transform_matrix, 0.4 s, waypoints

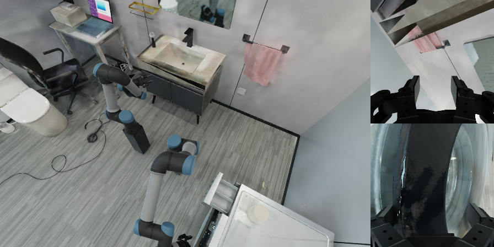R -527 -724 342, 50 -58 -64, 36 82 -45, 85. L 389 244 532, 69 -72 14, 58 65 50, 40. Camera -499 -637 1674, 46 26 -85, 49 -87 0
right matrix: -0.787 0.362 0.500 -0.527 0.007 0.815 -0.579 -0.724 -0.617 -0.452 -0.644 0.342; gripper: 0.085
left matrix: 0.444 0.577 0.685 0.389 0.260 0.649 -0.715 0.244 -0.857 0.496 0.138 0.532; gripper: 0.040

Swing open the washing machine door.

right matrix: -0.781 0.444 0.440 -0.519 0.109 0.790 -0.604 -0.678 -0.615 -0.423 -0.665 0.344
